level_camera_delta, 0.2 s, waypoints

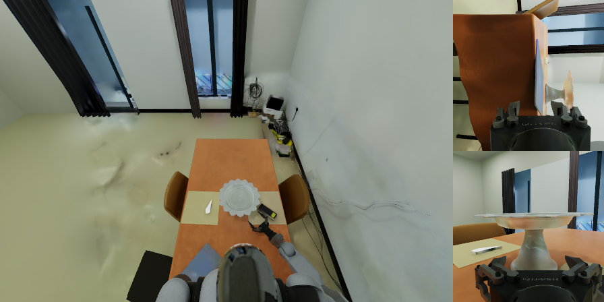R 177 1209 523, -63 4 78, 78 0 63, 101. L -222 1294 70, 27 16 95, 4 -99 15, 57. Camera 1300, -1 72 70, 100 1 0

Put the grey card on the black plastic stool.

R506498494500500500501 L500500500500500500499
